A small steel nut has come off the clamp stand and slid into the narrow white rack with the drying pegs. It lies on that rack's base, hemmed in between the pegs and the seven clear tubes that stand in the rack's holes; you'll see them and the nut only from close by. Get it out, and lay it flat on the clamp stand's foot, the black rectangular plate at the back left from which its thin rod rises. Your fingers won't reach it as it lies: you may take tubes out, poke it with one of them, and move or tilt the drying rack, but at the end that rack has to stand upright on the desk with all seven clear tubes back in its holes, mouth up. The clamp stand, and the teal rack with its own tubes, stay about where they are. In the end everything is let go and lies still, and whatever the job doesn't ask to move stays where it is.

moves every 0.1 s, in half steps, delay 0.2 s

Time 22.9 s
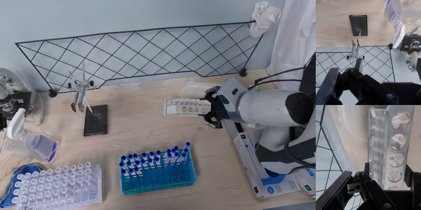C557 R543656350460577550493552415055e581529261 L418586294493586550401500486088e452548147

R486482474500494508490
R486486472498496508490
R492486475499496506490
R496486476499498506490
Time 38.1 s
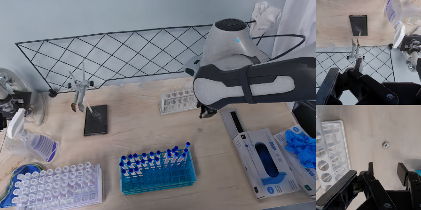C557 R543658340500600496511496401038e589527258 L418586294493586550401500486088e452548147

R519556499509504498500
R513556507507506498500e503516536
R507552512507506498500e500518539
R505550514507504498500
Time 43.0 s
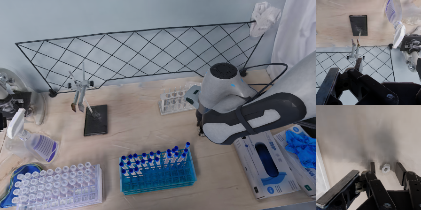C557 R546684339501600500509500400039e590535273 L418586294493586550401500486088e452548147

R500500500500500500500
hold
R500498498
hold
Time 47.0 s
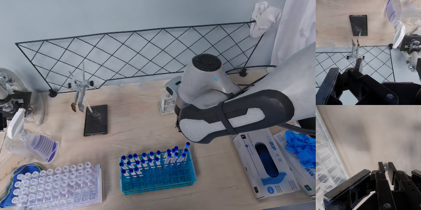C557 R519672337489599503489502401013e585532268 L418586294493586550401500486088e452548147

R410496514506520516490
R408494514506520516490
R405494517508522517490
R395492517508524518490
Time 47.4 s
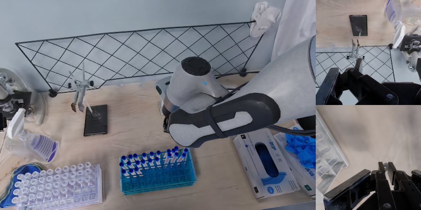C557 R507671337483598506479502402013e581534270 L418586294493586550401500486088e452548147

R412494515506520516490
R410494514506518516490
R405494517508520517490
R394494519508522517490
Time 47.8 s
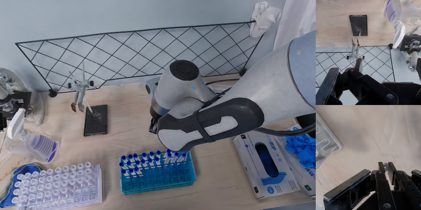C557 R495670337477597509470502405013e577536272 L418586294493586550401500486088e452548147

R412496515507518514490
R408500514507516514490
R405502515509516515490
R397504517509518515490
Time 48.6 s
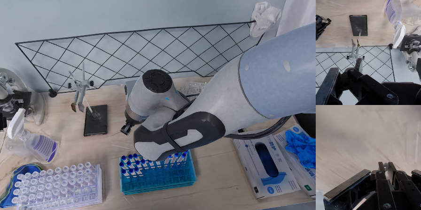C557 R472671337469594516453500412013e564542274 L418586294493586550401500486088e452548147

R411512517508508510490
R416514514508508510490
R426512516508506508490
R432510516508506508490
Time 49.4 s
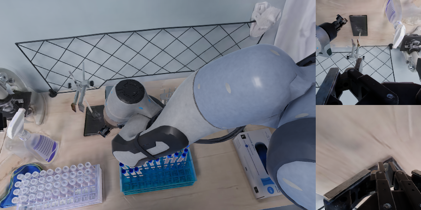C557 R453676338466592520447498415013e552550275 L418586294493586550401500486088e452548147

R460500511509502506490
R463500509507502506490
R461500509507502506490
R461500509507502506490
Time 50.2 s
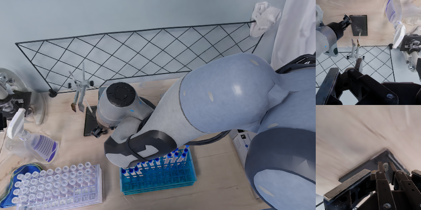C557 R448677339465591521445498416013e548554275 L418586294493586550401500486088e452548147

R482494508507500504490
R482494506507500504490
R480494505507500504490
R480494505507500504490
R480494505507500504490
R480496505507500504490
R482496506507500504490
R484496504505500503490
R486496505505500503490
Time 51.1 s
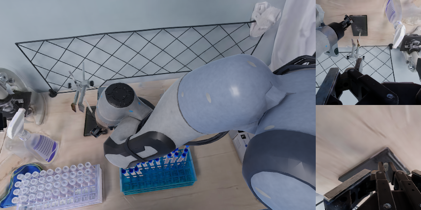C557 R447677339464591522445498417013e548554275 L418586294493586550401500486088e452548147

R486496505
R486496505
R487498503
R487498503
R489498503
R488498505
R488496505
R488496505
R487496503
R489496503
R489498503
R489498503
R484500506
R480502507
R475504508
R473506510
R477510509
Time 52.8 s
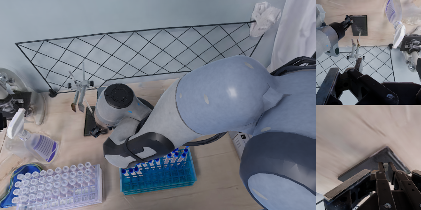C557 R446677340464591522445498417013e547555275 L418586294493586550401500486088e452548147

R482512508
R486514507
R486514505
R486510505
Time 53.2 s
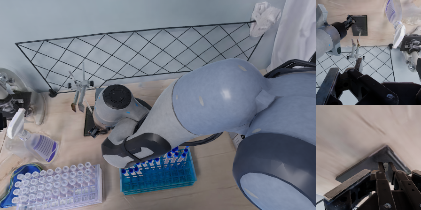C557 R445679340464591522445498417013e546557275 L418586294493586550401500486088e452548147

R486508505
R486506505
R486506505
R487506503
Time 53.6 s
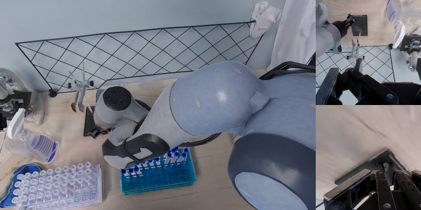C557 R445681340464591522445498417013e545558276 L418586294493586550401500486088e452548147

R489510503
R489514501
R489518501
R491522502
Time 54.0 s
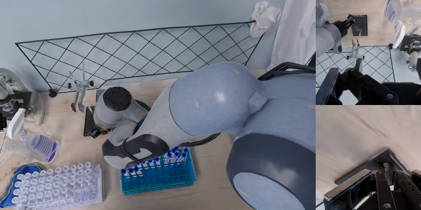C557 R444681340464590522445498417013e545558276 L418586294493586550401500486088e452548147

R492526500
R492530500
R500500500500500500490
R500500500
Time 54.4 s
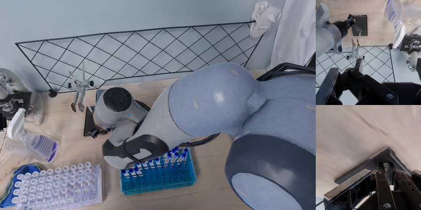C557 R444681341463590523445498417013e545559276 L418586294493586550401500486088e452548147

hold
hold
R500500500500500500520
R500500500500500500520
R500500500500500500520
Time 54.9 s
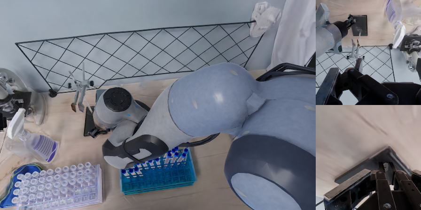C557 R444681341463590523445499417013e545559276 L418586294493586550401500486088e452548147

R500500498500500500510
hold
hold
hold
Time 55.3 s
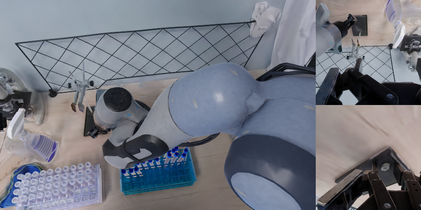C557 R444681341463590523444499417032e545559276 L418586294493586550401500486088e452548147

hold
hold
hold
hold
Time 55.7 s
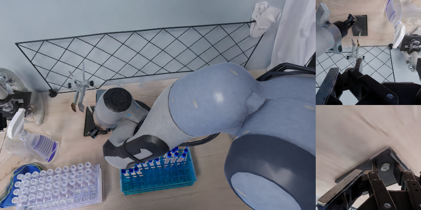C557 R444681341463590523445499417032e545559276 L418586294493586550401500486088e452548147

R503488497
R508478494
R520452486500500500540
R532426481500500500540
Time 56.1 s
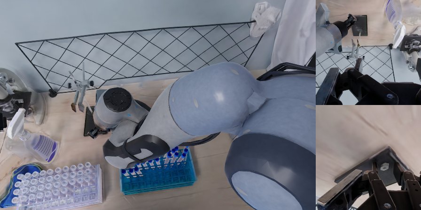C557 R444681341463590523445498417032e546558276 L418586294493586550401500486088e452548147

R549400471500500498540
R561384464501500496540
R564390460499498496528
R562404460499498496515
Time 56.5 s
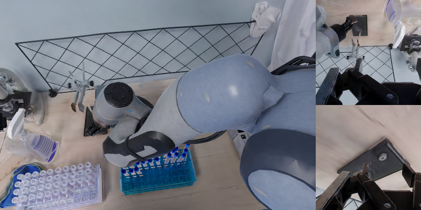C557 R445671340461589523444498417073e550552274 L418586294493586550401500486088e452548147

R550438467
R537468476
R525490484
R516498487
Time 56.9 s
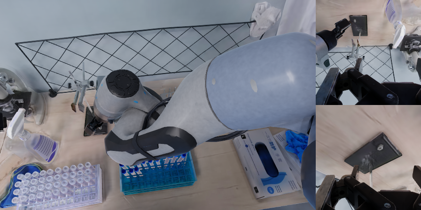C557 R451659337463590524444499417088e556543269 L418586294493586550401500486088e452548147

R513496491
R510494492
R510492492
R510492492
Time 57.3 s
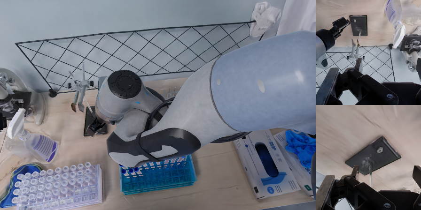C557 R452660336463590523444499417088e557542269 L418586294493586550401500486088e452548147

R510492494
R510492494
R510492494
R510492494
R508492492
R508492492
R508492494
R505492495
R505494495
R505494495
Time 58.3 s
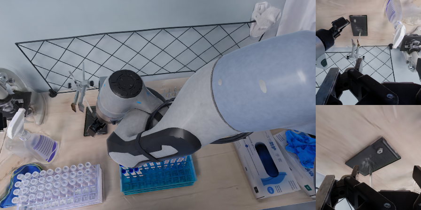C557 R452659336463590523444498417088e557542268 L418586294493586550401500486088e452548147

R505494495
R505492497
R503492497
R503492497
R503494497
R503496497
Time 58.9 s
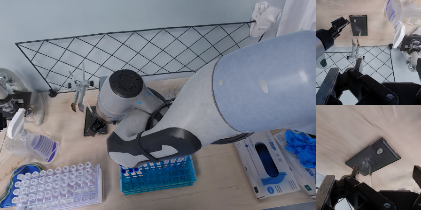C557 R453659336463590523445498417088e557542268 L418586294493586550401500486088e452548147

R503496497
R503496497
R502496499
hold
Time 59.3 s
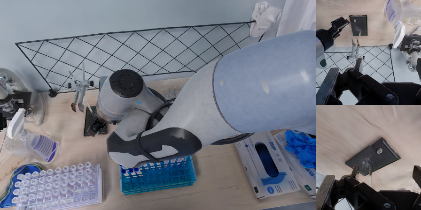C557 R453659335463590523445498417088e558541268 L418586294493586550401500486088e452548147

hold
hold
hold
hold
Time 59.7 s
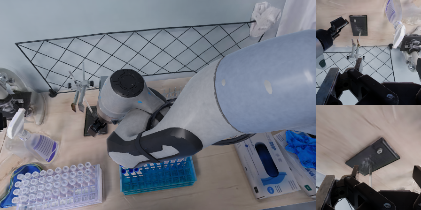C557 R453658335463590523445498417088e558541268 L418586294493586550401500486088e452548147

hold
hold
hold
hold
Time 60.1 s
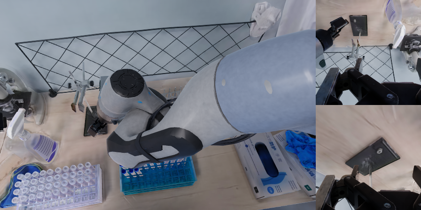C557 R453658335463590523445498417088e558541268 L418586294493586550401500486088e452548147

done
